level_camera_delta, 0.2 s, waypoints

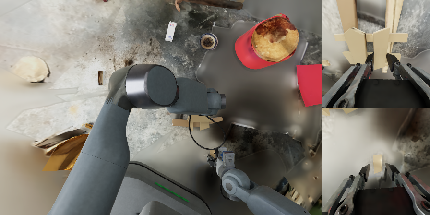R 275 991 -201, 0 99 14, 100 0 -1, 48. L 197 965 50, 9 100 -2, -4 2 100, 32. Camera 1011, 0 100 5, 100 0 0

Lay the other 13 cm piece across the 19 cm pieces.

R501505501500500500459 L501504502500499499513
